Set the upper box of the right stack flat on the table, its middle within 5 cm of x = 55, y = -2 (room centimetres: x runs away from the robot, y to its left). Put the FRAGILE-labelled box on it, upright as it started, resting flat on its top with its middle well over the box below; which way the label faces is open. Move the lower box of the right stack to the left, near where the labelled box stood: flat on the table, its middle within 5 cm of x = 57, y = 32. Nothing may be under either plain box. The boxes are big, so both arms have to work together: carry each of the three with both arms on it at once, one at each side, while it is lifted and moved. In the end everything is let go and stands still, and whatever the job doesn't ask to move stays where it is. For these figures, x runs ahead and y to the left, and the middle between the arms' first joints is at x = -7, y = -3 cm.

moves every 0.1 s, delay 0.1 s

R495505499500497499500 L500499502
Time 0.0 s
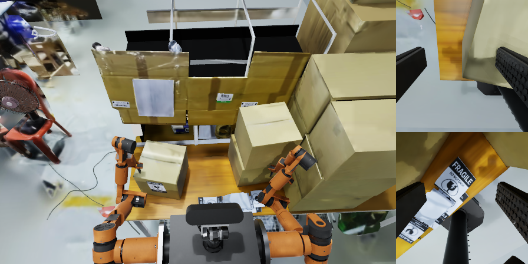C555 R603817380500600501576501435073e578799347 L401815393500600501600500505072e401795348

R493511498501495497500 L499499502500499499500
R488517496501492497500 L498498503501498498500
R484520496501490496500 L498498504501497498500
R477522496502487496500e472514468 L498498506501497498500
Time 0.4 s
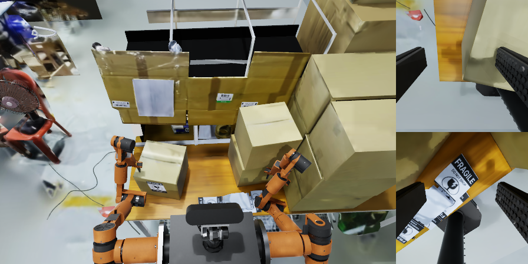C555 R596824378503600503584499445073e571804337 L400814395502600503600498507072e400794349

R471524495503485496500e474516463 L497497507501497497500
R463526495503483496500 L496497508501496497500
R458526496503480496500 L496497509501496497500
R452523497505478498500e490517457 L496497509501495496500
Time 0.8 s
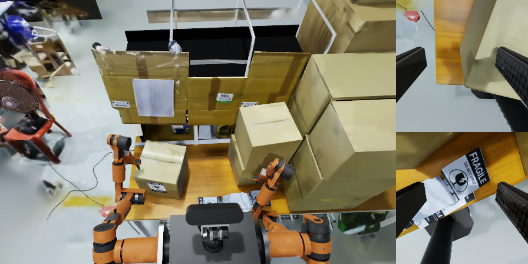C555 R582833377506599509594497466073e563809323 L399813398505600504599494511072e400792350

R448521499506477499500e499517460 L496497509502495496500
R448518502506476499500 L496498509502495496500
R446515505506476500500 L495499508501494496500e491497501
R444511508507476502500e506509481 L495499508500494497500e491497501
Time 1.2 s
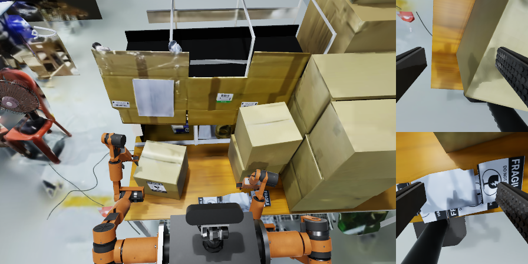C555 R558840377501598520600499499073e561814309 L397812402511599508597488519072e398791351

R444508510508475503500e515510489 L495500507500495497500
R448505514509475504500 L496501507501495497500
R448503516509477505500 L496501507501494497500
R446502518509477505500e514505506 L496502506500494497500
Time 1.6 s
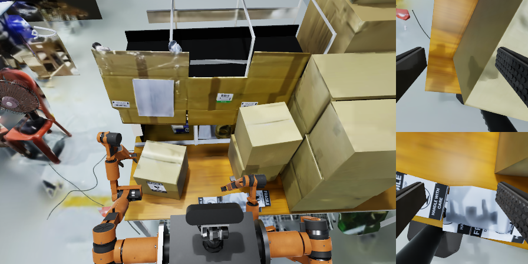C555 R534841382484594530593504536073e563817305 L395812406515598510595483526072e396790351

R446500518509477504500e519505514 L496502505500494497500
R452499519508479503500 L496502505500494497500
R454499518508480504500 L497502504499495498500
R459499516507483504500e511499518 L498502503499496498500
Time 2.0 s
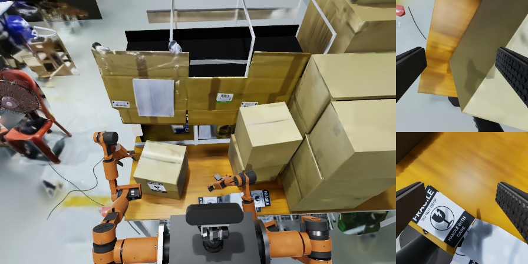C555 R511841388467588533576505564073e566817309 L394813408518598511592479534072e396789351

R464499514505486502500e513499522 L498503503500496498500
R472499513505488501500 L498502502500496499500
R476500511505490502500 L498502501499497499500
R482501508503492501500 L499502501
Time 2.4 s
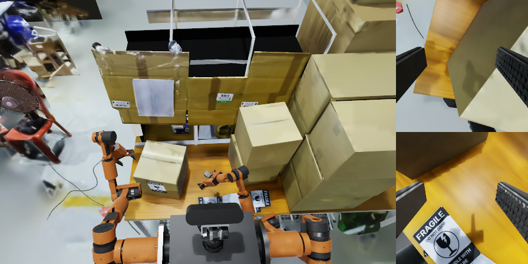C555 R497840392457584532563503578073e569816316 L393814409519597512590477538072e396789351

R486500506502494501500e511498516 L500501500500498499500
R493501504501497500500e512499513
R502503503
R502502501
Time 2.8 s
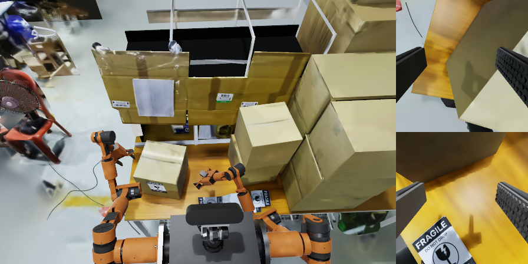C555 R493839393454583531558502582073e570815319 L393814410520597513589477540072e396789351

R502502501
R502502502
R502502502
R502502501
R502502501
R502502501
R502502501
R502502501
R502502501
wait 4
R497500501501499500500 L499502502499498499500
R494499502501498501500 L498503504499495498500
R492499503501496501500 L498504505500493498500
R490499504502495501500e510498511 L498505505499492497500
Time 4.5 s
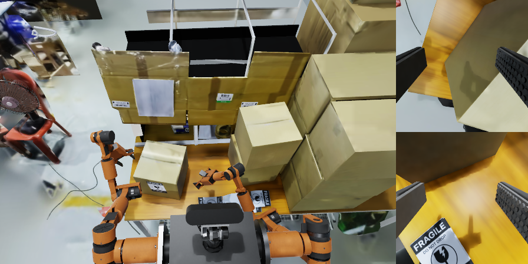C555 R491840394453583530556501583073e571815321 L392815411521597513585475546072e396789351

R488499505502495502500e512498513 L499507505498490496500
R487499506503494502500 L499508505498488495500
R486499506503493502500 L501509505498487495500
R485499506502493502500 L502510505497486495500
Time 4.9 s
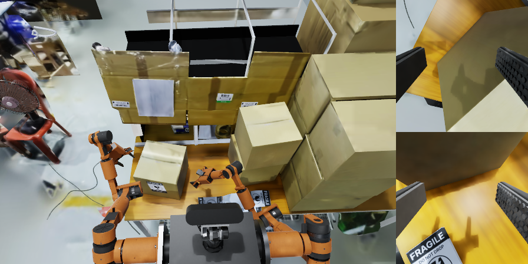C555 R485839396448580529548499588073e573814325 L391818413525596515574471561072e398790351

R486498507502493503500 L504511505497487495500
R487498507503493503500e509496513 L505512504497487495500
R488499506503493503500e511496514 L506513504497486495500
R489499507503492502500 L507514504497486495500
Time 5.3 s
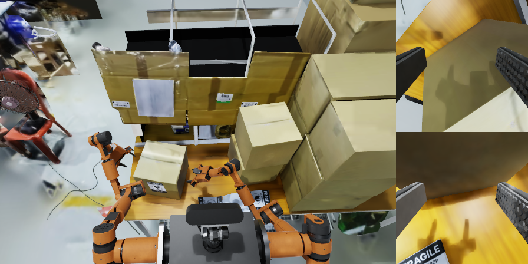C555 R479839398441577526538498593073e575813329 L393823416529594517557468576072e403791350

R490498507502493503500 L508515504497487496500
R491498506502493503500 L509516504497486496500
R492499506502493503500 L511516504497486496500
R493498506502494504500 L512516504497487496500
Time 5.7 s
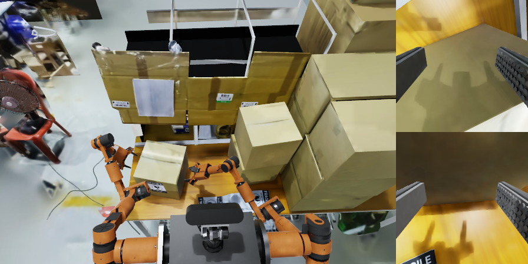C555 R475838400436573521527496596073e576811332 L397829418532593520537469587072e408793349

R494498505502495503500 L513515502497489496500
R495499504501495502500e507496509 L512514501497490497500
R497499504501496502500e508497509 L511512501498492498500
R499499504501497502500 L510510501498494498500
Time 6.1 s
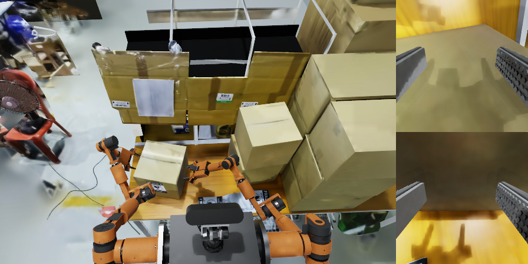C555 R473837402431570518520495598073e578810335 L402835419533592521521471593072e415796347

R495500502 L510505499499497499500
R491500502 L510501498e501506495
R490499503 L510500497e499506494
R490500503 L510501497
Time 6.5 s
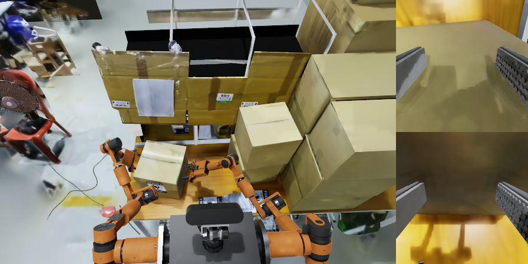C555 R470837403430569517519495598073e577809336 L405836418533592522518471594072e417797346

R489500502 L510501498
R489499502 L510500497
R493495501e501495508 L507495498
R497490500e505496509 L504491499e492500501
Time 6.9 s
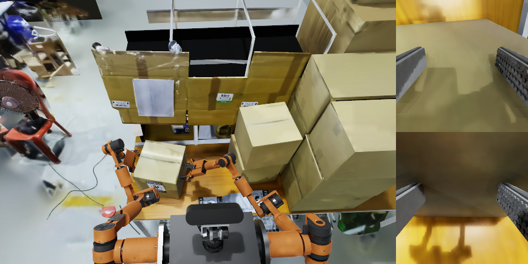C555 R468838404431571517519495598075e575807338 L405836418530592523517471594072e417798345

R497485500 L503486499e489499503
R495481500501499502500 L500482499
R492482500 L498486498499499499500
R491485500500499502500 L498489497
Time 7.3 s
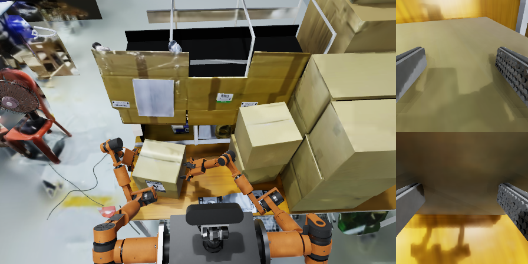C555 R467834404431571517519495598075e576806341 L405830417531592523518471594072e415797346

R494491500 L500494498
R497496500 L503498499
R497497499 L504499499
R497497500 L504500499
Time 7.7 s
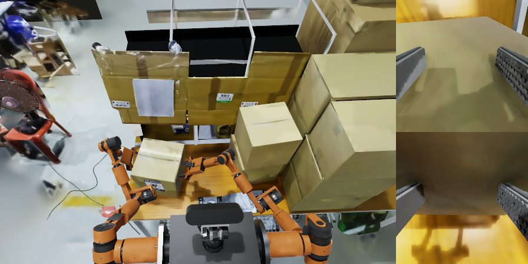C555 R466832404431570516518495598075e575805341 L404828417531592523517471594072e414796347

R498497500 L504500500e497502498
R498497499 L504499500
R497497499 L503499499
R497497500 L504500499
R497497500 L504500499
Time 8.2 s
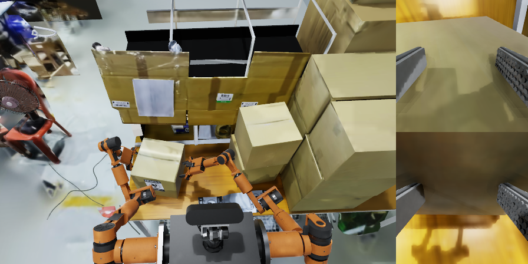C555 R466832404431570516518495598075e575805341 L404828417531592523517471594072e413796347

R498497499 L503500499
R498497499 L504500500
R497497500 L504500500
R498497500 L504499499
R498497499 L504499499
R497497499 L504500500
R497497500 L504500500
R498497500 L504500499
R498497499 L504499499
R497497499 L504499499
R497498500 L504500500
R498498500 L503500500
R498497499 L504500499
R497497499 L504499499
R497497500 L504499500
R498497500 L504500500
R498497499 L503500499
R497497499 L504500499
R493495500501499502500 L500497498500499499500
R490492500501498503500 L496494497
R486491499500498504500 L492494496500498499500
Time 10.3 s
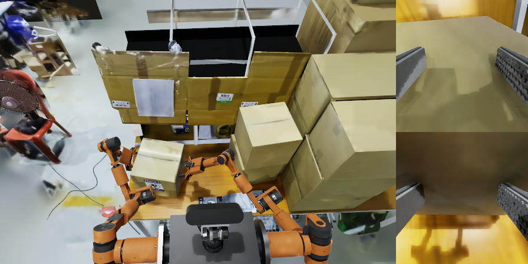C555 R465832404430569516517495598075e574804342 L402828416530592523516471594072e412796347

R484491499501498504500 L489494495500497499500
R479492499501496505500 L484495493499497499500
R475493500501496506500e494493507 L481496492499496499500
R473496501501496506500e493492507 L479500491500496499500
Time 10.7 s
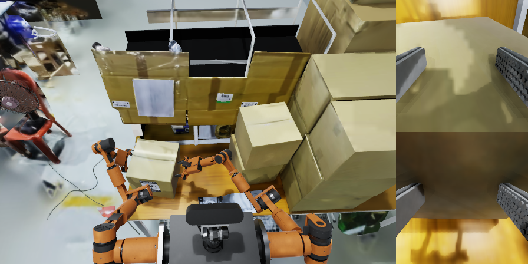C555 R457829404425565513512495599075e571803342 L394826413529593525512471595072e409796346

R472500501501495506500 L477503491500495498500
R474503501500495505500 L480507492499495498500
R477506501499495504500 L483510493499495499500
R483509501499497503500 L489513495500496499500
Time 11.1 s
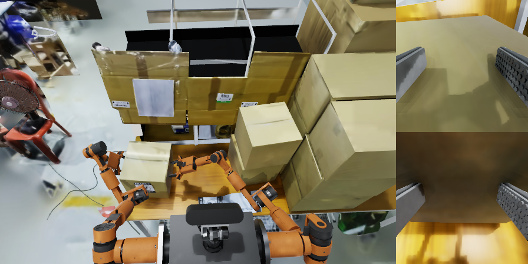C555 R447833405420560507505494600075e566800344 L384829409527592527505471596072e404798344

R487511501500498502500 L493515497
R491511500 L498515498
R494510499 L501514499
R496508499 L502511499
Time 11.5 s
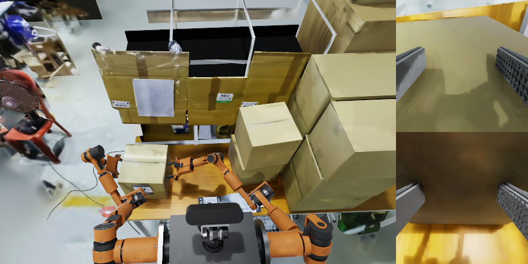C555 R445838405420559506503494600075e564798344 L381834409527592527503471596072e403801341

R497505499 L503508500
R504501499e509502503 L498504500
R511499499e516505503 L492501500
R515500499 L489500501
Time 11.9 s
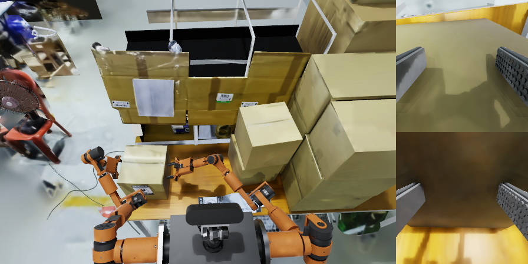C555 R445837404418557506503494600074e567800344 L381837408530592526504471596072e401801340

R516500499 L486500501
R510501499 L492500501
R503501500 L498500500
hold
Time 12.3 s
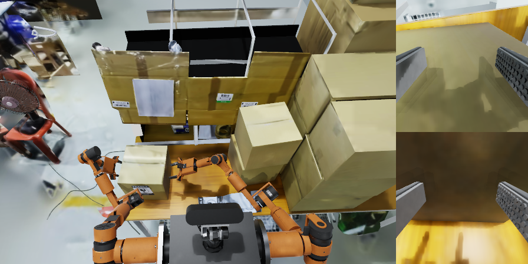C555 R449838405418557506503493600074e570802343 L378837408530592526504472596072e398800340

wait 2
R502502497502501502500 L497493502
R505505495505502503500 L493487503
R510509492507504504500 L491480505500500501500
R513510490509505505500 L490475505
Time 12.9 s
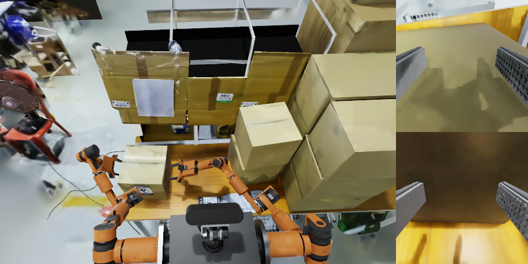C555 R450838403416552512507488599074e574808336 L376832409530592526504471596072e396797343

R520513486512507505500 L490468508500501501500
R525513485514508505500 L490463510500502502500
R531512484513507504500 L497461512
R535509484513508503500 L503461513501501502500
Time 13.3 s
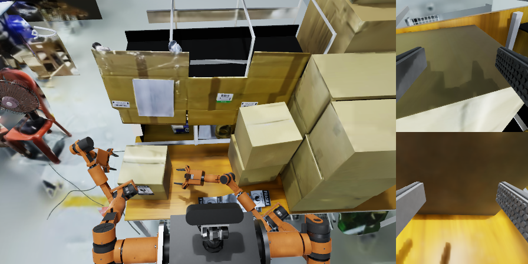C555 R462842397414540533520468592074e588820316 L372815414528593526507472596072e393788351

R536507485512508501500 L512465514501500503500
R536505486511506500500 L518469514501500503500
R540502488511506499500 L529473514502500502500
R544501488510507499500 L536477514502499502500
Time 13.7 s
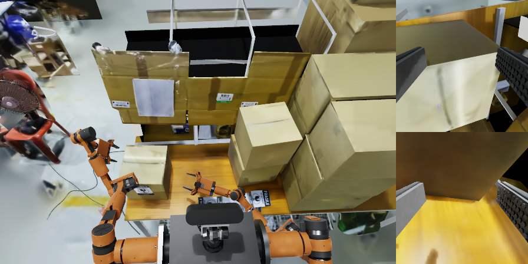C555 R476843393417533546528454584074e600825300 L380804419525593527507470595072e397781356

R548499487511508497500 L546482515502499502500
R553498487511508496500 L552485515503499501500
R555498487510508494500 L556490513503499500500
R556497487510509493500 L557494512503499500500
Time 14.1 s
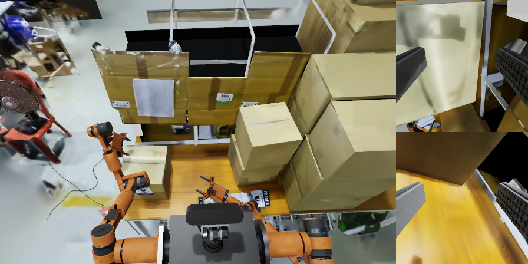C555 R501842388427528562535438570074e615824281 L403797427522592531505467594072e414779360

R555495487510509493500 L559496511503499499500
R556496488509509493500 L559498510503499498500
R555494489508510492500 L559499509504500496500e527509491
R555494489508511491500 L559500508504501495500e520511490
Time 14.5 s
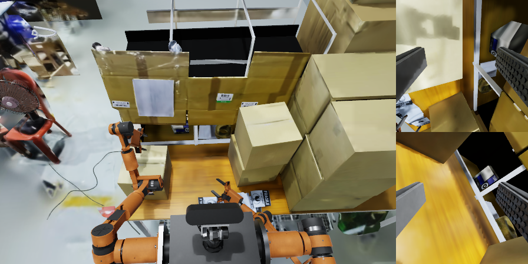C555 R525839385440525576537425555074e624819262 L428796432525590537502461592072e429781358

R555492490508511491500 L558502507504502495500
R556491492507510490500e510482461 L560502506504502494500
R555489493507510490500e507482465 L560502503504502492500e517513487
R555488495507511490500 L560501502504502491500e510515487
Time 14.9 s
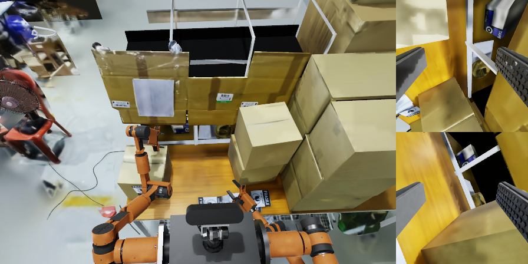C555 R545835383454523586534416541074e626813247 L451796435534585541501456590072e437784354

R554486497507511491500 L558502499503503491500
R554484498507510491500 L559501498503503490500
R553482500506510491500 L559498495502503489500e509512487
R552480502506510491500 L559496492501504488500e498514490
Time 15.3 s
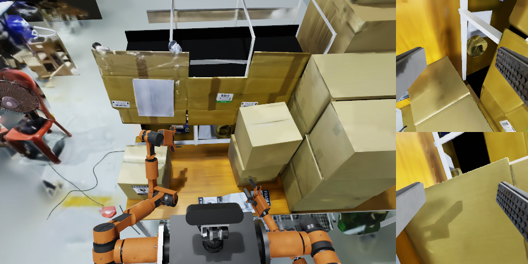C555 R569828384471519594528408527074e626807236 L476796436547577544497452588072e443789348

R552479503506510491500 L557495489500504488500
R552478505505509491500 L557493486499504487500
R550476507505508492500 L556489484498504487500e496508495
R549475508505509492500 L554488482497504487500e494506497
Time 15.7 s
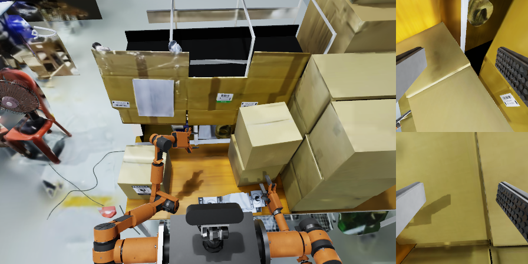C555 R593817388488512599518403514074e625804231 L503791430565564540492454588072e444793345

R545476509505508493500 L550487482496504488500
R542476510505507494500 L547487482495504489500
R537478511504506494500 L542487484496503491500e497501501
R531480511503506495500 L537489486496502493500e494501503
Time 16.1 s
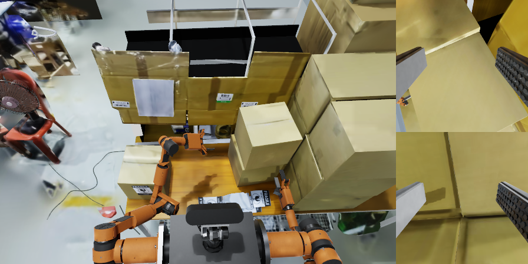C555 R608809391498507600511401507074e624804232 L521786425576556533490460591072e445794344

R525482511503505496500 L530492488496501494500
R521484510502504497500 L525493490497501495500
R516488508501503498500 L520494492498501496500e493500504
R511490506501502498500 L515495494498500497500e488499507
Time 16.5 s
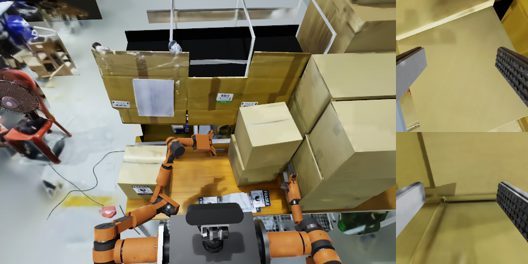C555 R618802396504504600506400503074e623807236 L533783420581551529488465593072e444794345

R506495503 L506499498
R502498501
hold
hold
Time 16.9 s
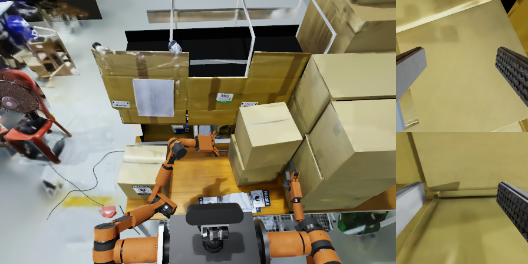C555 R619801397505503600506400503074e623808238 L534783420581551529488466593072e442794346

R504497503501501500500 L505498498
R508493506501502499500 L511496496499500499500
R512489509501502498500 L516495494498501497500e492496507
R514487511501503498500 L519494492497500497500e488496510
R515483516502504498500 L522494492497500498500
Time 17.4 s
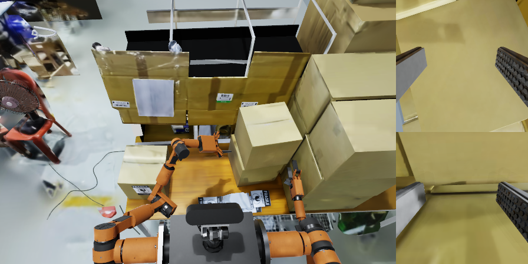C555 R624796401509501600503400501074e622812243 L541781417583549527487470594072e443792347

R515480519502504498500 L527492490497500497500
R512481520501503499500 L526492491496500497500
R508483520500503500500 L524493492497500497500e496492509
R506486517 L520494493497500498500e488492513
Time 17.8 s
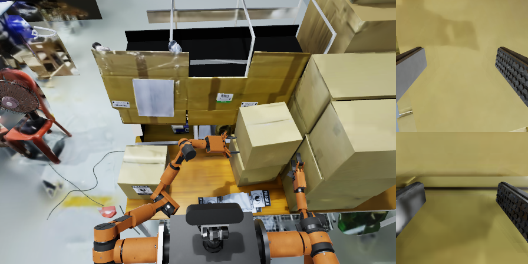C555 R627790409512501599500400501074e619816252 L551778414585546525485475596072e445790348

R504489515 L514496495498500499500
R498494508e488507513 L512497498
R494497501e483505504 L511500500e493493509
R493499499 L510500501e489491512
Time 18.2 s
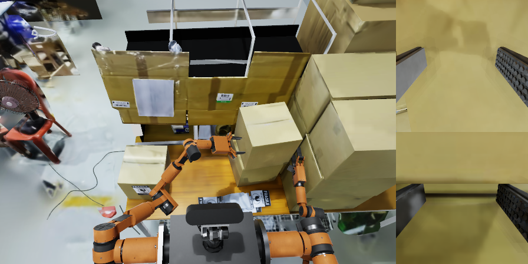C555 R627788412514500599501400500074e615820259 L557777413586546524485477596072e443788351

R492500499 L508500503
R492500499 L509499503
R492500499 L510500501
R493497500 L506497500e495492508
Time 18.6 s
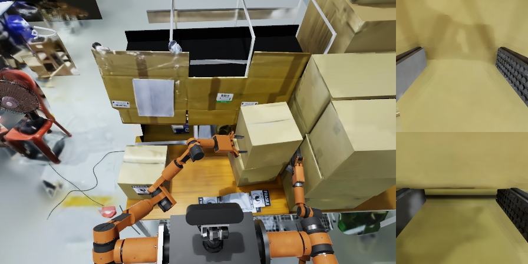C555 R627787412516500599501400500074e612820259 L559777416585547526485475596074e441784354

R495493500 L502492500e490490511
R491491501500498500500 L497490501500500501500
R488489503501496500500 L494489502
R485490504501494500500 L491491503498500501500
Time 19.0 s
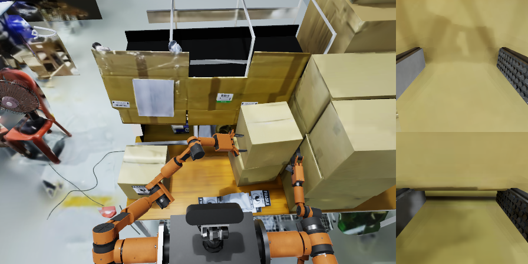C555 R625786412514501599501400501073e612821261 L558775417584548526485475596075e439781357

R484491504500494500500 L490492503498500502500
R485493503500495500500e507500505 L491494502
R487495503501496500500 L493495502499499501500
R491497502 L497497501e494494506
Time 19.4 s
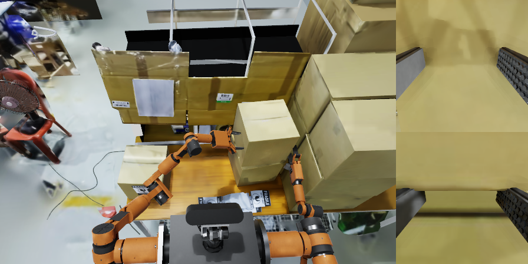C555 R620783414508501600501400501073e615821263 L553773418582551526486475596075e437778360

R495498500 Le495496504
R496498499 L502499498
R497498500 L502499498
R496498500 L502498499
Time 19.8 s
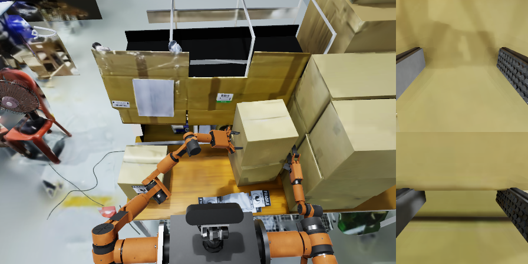C555 R620783414507501600501400501073e617820263 L553773418582552526486475596075e435777361

R496498500 L502498498
R496498500 L502499498
R496498500 L502498498
R497498500 L502498499
R497498500 L502498498
R496498499 L502498498
R496498499 L502498498
R496498500 L502499498
R496498500 L502498499
R497498500 L502498499
R496498500 L502499498
R496498500 L502498498
R496498500 L502498498
R491497501500497500500 L497497500499500500500
R486496502500495500500 L493496501498500501500
R481495503501494500500 L488496503498500502500
R478495505501493500500 L484496504499500502500
R472496505500491500500 L480496505499499503500
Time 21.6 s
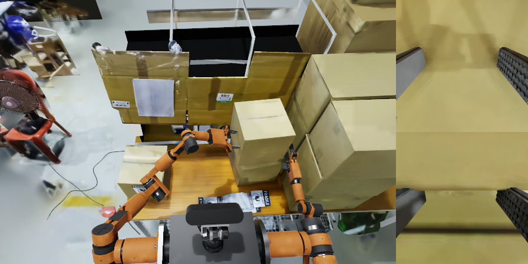C555 R613782415500501600501400501073e621820265 L547772420580555525487475596075e432774363

R469496505500490500500 L477496506498499503500
R464496506500490500500 L471496506498500504500
R461496506501490500500e508501514 L467496506498500504500
R456495505501490500500 L462496506499499504500
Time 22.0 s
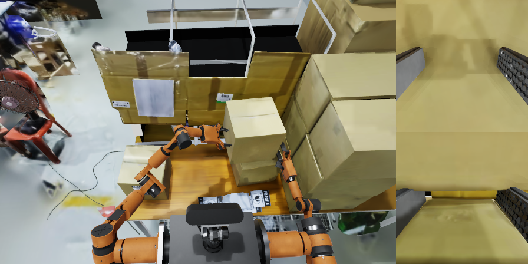C555 R598781418485501599501400501073e626820271 L532771422575561525489476596075e424771365

R452496504500490500500 L459496505499499504500e481500503
R450496503500490499500 L456496503499499503500e482503500
R446495501501491499500 L453496501499499503500
R446496500501493500500 L451498500499499503500
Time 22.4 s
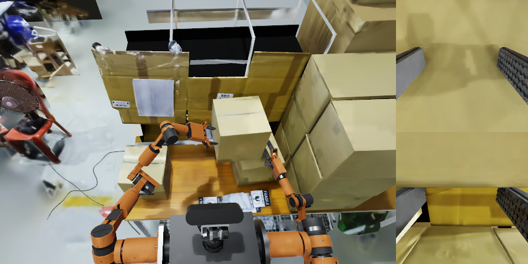C555 R577780419472501596501400501073e621822277 L512770423571566525489475596075e415771366

R446497499501493500500 L451498500498499503500
R448498498501494499500 L454499499498499503500e485506497
R447499497500496500500 L453500498499499503500e489508495
R451501497 L457501497499499504500
